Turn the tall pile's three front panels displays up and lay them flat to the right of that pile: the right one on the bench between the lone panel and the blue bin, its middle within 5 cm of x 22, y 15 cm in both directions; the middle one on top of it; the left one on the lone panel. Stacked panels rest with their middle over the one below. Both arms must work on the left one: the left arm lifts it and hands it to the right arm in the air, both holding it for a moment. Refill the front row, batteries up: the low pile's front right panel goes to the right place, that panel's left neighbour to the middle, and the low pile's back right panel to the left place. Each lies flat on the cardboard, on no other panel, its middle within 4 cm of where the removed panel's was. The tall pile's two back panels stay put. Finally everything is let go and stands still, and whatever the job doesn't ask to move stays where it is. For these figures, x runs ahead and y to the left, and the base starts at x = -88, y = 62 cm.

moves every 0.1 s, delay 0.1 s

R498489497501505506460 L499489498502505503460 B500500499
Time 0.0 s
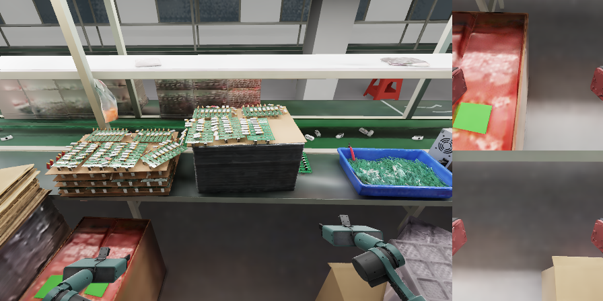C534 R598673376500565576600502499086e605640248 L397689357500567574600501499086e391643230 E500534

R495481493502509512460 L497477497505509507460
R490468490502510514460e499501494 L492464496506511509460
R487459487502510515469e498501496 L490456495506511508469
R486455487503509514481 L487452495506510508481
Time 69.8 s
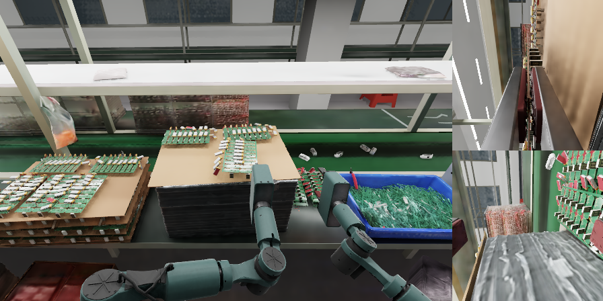C533 R581630398503522597499597478085e612633264 L521602381500500600500600500002e450595289 E500534

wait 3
L502506500
L503512500
L503515500
L502512500
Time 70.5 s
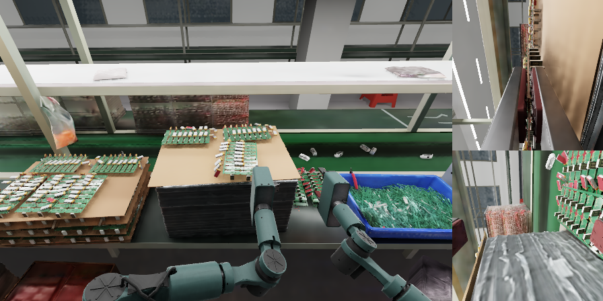C533 R581630398503522597499597478085e612633264 L521604382500500600500600500002e451595287 E500534

L502508500
L501506500
L500503500499500500522
L500500500499500500522
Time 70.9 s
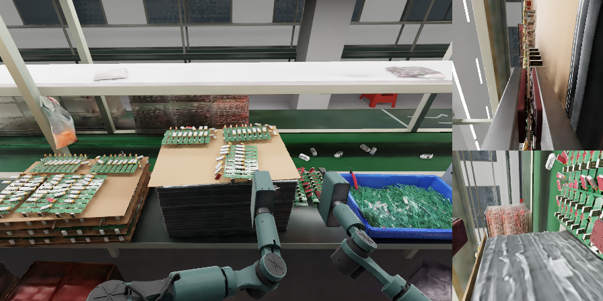C533 R581630398503522597499597478085e612633264 L521607382500500600500600500006e453596285 E500534

L500498500500500500512
hold
L500500494
L500500488
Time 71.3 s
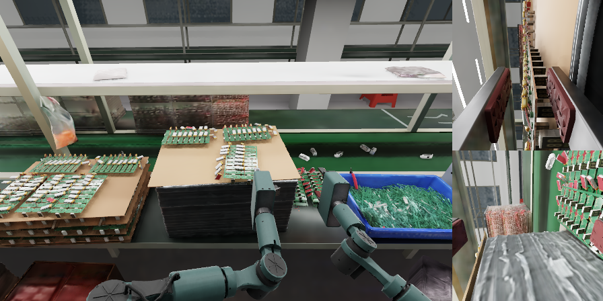C533 R581630398503522597499597478085e612633264 L522607381500500600499600500023e453596286 E500534

L499500487
L499501487
L500501486
L500501486
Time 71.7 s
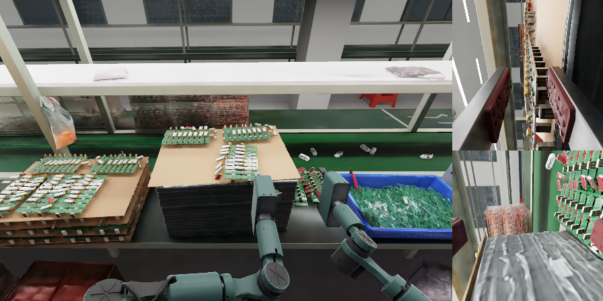C533 R581630398503522597499597478085e612633264 L522606375500500600499600500023e451598286 E500534

L500500486
L500501492
L496495496
L492488497
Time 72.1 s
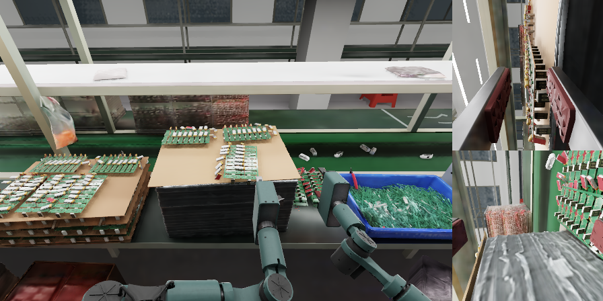C533 R581630398503522597499597478085e612633264 L522606371500500600499600500023e449599287 E500534

L482481497
L475477497
L465472498
L458468498
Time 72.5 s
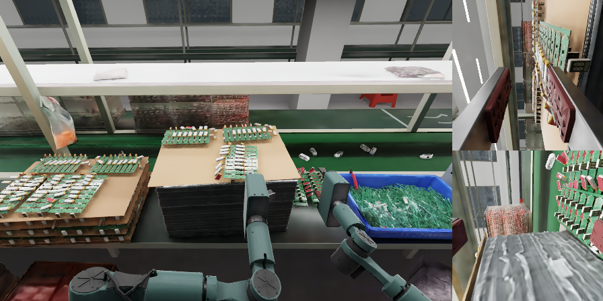C533 R581630398503522597499597478085e612633264 L513598369500501600499600499023e440599293 E500534

L454467499
L455468499500501499500
L455469499
L454469499
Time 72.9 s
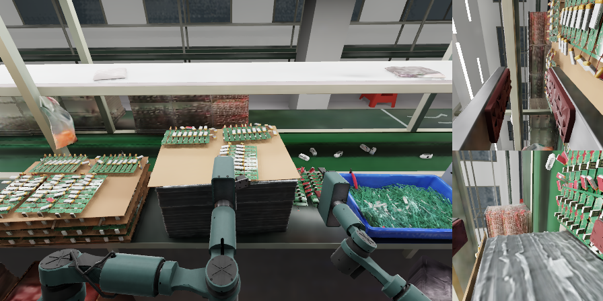C533 R581630398503522597499597478085e612633264 L495584368501501600499600499023e423599301 E500534

L454469498
L454469498
L453470499
L453470499
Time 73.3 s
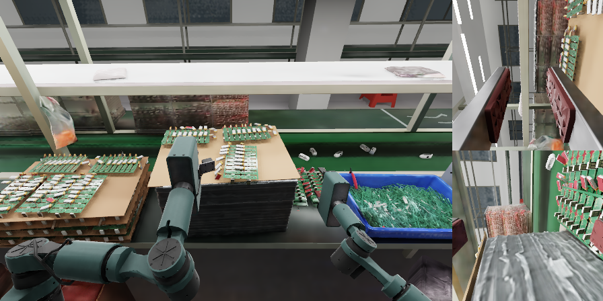C533 R581630398503522597499597478085e612633264 L476570367501500600500600500023e408596305 E500534

L460474499500501500500
L467478499
L482489500
L495497500
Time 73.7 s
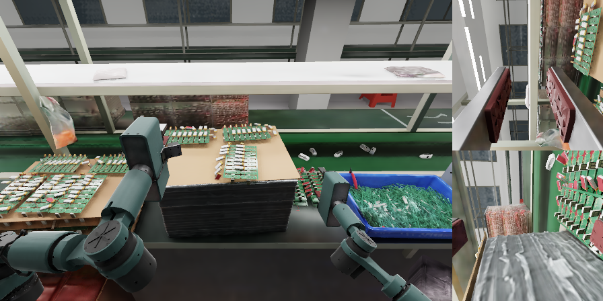C533 R581630398503522597499597478085e612633264 L461560366502500600499600500023e396594306 E500534

hold
hold
L497501502500500498500e498503499
L489503507501498495500e493509495
L477507514502496490500e486517489
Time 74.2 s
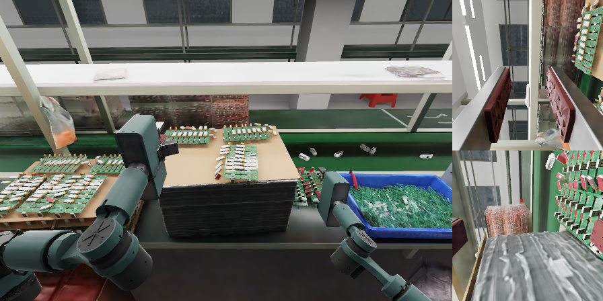C533 R581630398503522597499597478085e612633264 L460560367502500600502600500023e394595305 E500534

L465510519504494486500e479525482
L452515521506492485500e474531475
L441520521507492485500e468535467
L432526519508491487500e464536459
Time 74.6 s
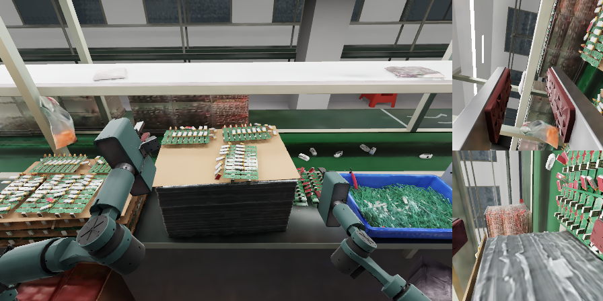C533 R581630398503522597499598478085e612633264 L443564375492493599522597509023e385605297 E500534

L427531514509491490500e463534452
L425536507509492494500e461531445
L426541499508494499500e460525439
L432545493507497504500e460518436
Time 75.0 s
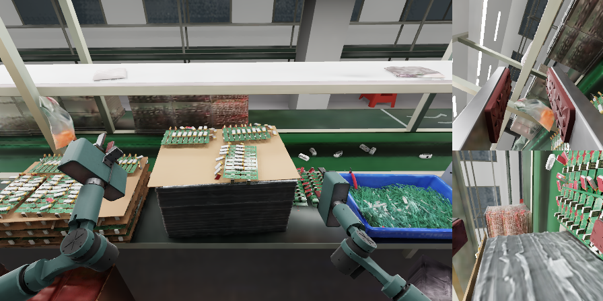C533 R581630398503522597499598478085e612633264 L413576380479481596534591526023e369618277 E500534

L439550487503500508500e462509434
L447555483499502511500e464501435
L455558480495505513500e467493439
L462561477492507514500e469487443
